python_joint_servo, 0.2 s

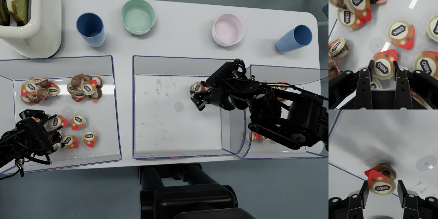R joints 66 -6 3 67 -81 40 -24, 417 -32 49, 31 26 -92, -63 78 0, 49. L joints -48 60 16 -65 129 14 -24, 318 423 21, 35 -27 -90, -86 -48 -19, 35. Camera 302 195 709, 7 -16 -98, -3 -99 16
right.servo_j([1.148, -0.109, 0.051, 1.170, -1.412, 0.702, -0.421])
right.gripper.move(0.049)
left.servo_j([-0.834, 1.056, 0.284, -1.137, 2.246, 0.240, -0.421])
left.gripper.move(0.035)

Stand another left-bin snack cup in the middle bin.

right.servo_j([1.200, -0.170, 0.078, 1.284, -1.387, 0.738, -0.461])
right.gripper.move(0.050)
left.servo_j([-0.859, 1.087, 0.281, -1.186, 2.254, 0.216, -0.419])
left.gripper.move(0.024)
